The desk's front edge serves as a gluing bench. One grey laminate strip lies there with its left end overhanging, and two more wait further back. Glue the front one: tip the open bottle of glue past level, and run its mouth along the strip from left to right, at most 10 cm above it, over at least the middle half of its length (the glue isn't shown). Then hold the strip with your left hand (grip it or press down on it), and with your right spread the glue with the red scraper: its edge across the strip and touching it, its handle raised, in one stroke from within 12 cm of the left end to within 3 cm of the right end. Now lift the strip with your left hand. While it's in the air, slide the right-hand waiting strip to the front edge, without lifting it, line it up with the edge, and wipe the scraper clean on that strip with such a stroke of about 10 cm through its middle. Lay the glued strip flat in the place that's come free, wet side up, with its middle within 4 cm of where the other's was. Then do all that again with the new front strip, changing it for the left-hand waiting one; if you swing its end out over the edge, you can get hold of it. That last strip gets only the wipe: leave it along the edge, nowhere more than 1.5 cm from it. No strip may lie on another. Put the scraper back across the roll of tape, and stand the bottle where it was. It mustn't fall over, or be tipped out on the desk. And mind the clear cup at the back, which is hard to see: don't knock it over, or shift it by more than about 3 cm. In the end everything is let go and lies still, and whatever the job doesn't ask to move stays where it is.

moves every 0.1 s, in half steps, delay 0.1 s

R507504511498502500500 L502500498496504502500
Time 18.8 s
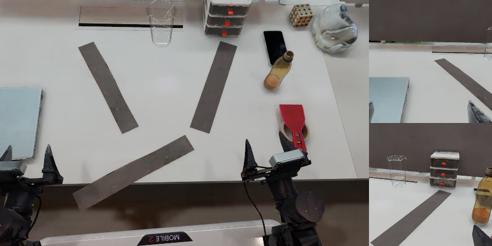C565 R560670321476496597597497524087 L420673314495504600600496505086

R514508523496502500500 L506502495492508503500
R532516551492504499500 L517500489483522511500
R544518574490504499500 L527496484477532516500
R558518597490506501500 L536500477468542521500
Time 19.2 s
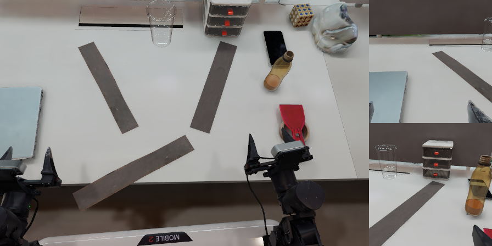C565 R565676328480506598598498520087 L420674312500512599600499500086

R563508610492506499500 L542504473462548523500
R567506618494506498500 L543506467460552525500
R571516618490508497500 L543506463462552525500
R564522606488508497500 L545508460462554525500
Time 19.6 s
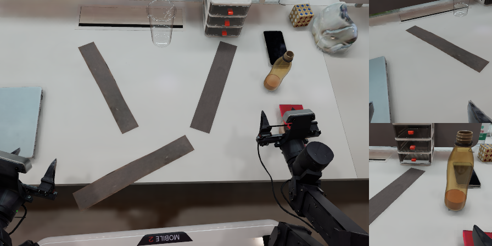C565 R578683349487519597599501513087 L426674308522537590596508473086

R559526593486508497500 L542508457462552525500
R539520565490504499500 L540508453462552523500
R527516540492502499500 L540506451462552523500
R510506519 L536508447460550525500
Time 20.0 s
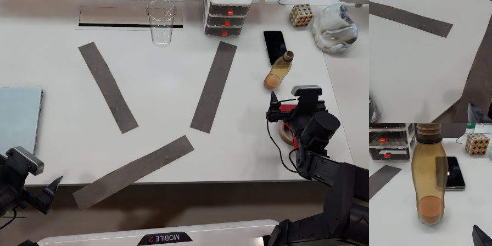C565 R588688365492527596600501508087 L432675301539562568581511443086

R503500506 L533506444460548525500
L528506448462542521500
L524504452466538519500
R498496502 L517502463475526512500
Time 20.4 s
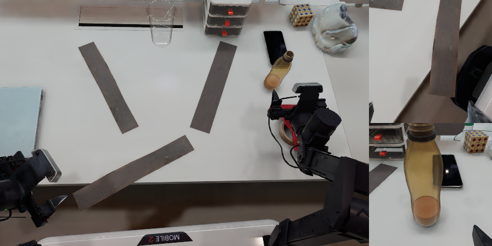C565 R589688366493528596600501507087 L438676292543583534557503418086

R496498502 L512500473483518509500
R496498500 L507498485492508503500
L505496490
L504498494
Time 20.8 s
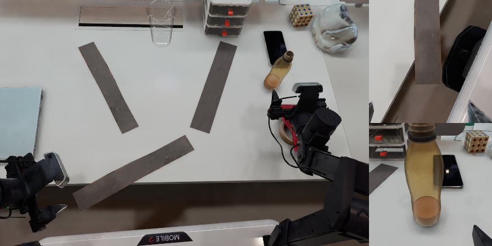C565 R589688366492528596600501508087 L439677289542587525551500414086

L504496494
L504496494
L504496494
L504498496
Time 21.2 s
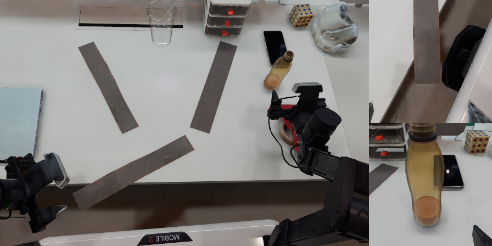C565 R589688366492528596600501508087 L439677289542587524551499414086

L504498498
hold
hold
hold
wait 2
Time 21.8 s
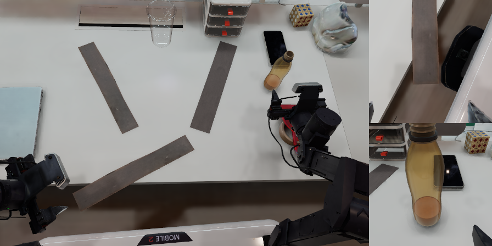C565 R589688366492528596600501508087 L439677288542587524551499414086

hold
R501502512
R500504524
R498512552
R496518572
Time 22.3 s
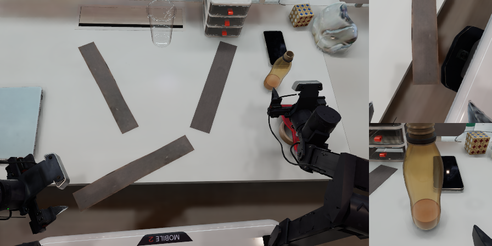C565 R589689371491528596600501509087 L439677288543587524551499414086

R498520578
R500518576
R499516562
R500516550
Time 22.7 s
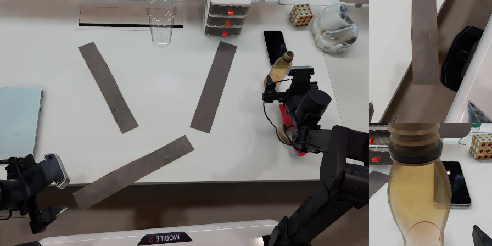C565 R588692383491528596600500509087 L439677288543587524551499414086

R501510532
R502506522
R501504510498504502460
R502506504498504502460
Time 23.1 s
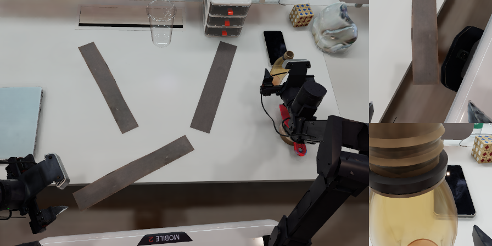C565 R588694389492527596600500509074 L439677288543587524551499414086

R502506502498502502460
R504504502498502500479
R504506502498502500483
R502506502498502500483
